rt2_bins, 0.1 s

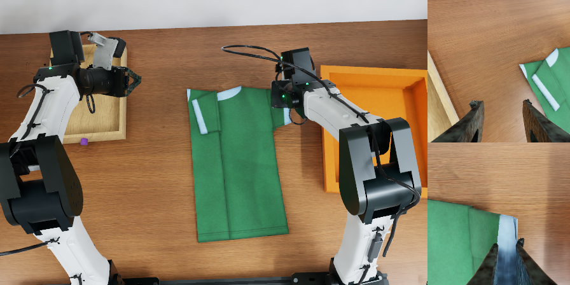R 484 -179 63, 52 -1 -85, -2 -100 0, 11. L 496 214 137, 47 -51 -72, -38 -85 36, 38. Camera 15 10 903, 37 1 -93, -3 -100 -2

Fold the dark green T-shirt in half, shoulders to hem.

0 128 134 137 127 126 129 255 128 128 128 131 127 123 159
